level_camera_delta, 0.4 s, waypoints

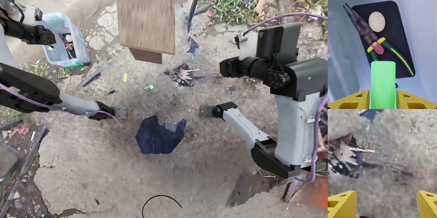R 254 481 156, -10 91 41, 97 -1 25, 52. L -516 569 294, -4 97 26, 100 4 -1, 19. Camera 725, 0 100 -4, 100 0 0

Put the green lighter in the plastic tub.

R500500500500500500501 L493523509505486501481
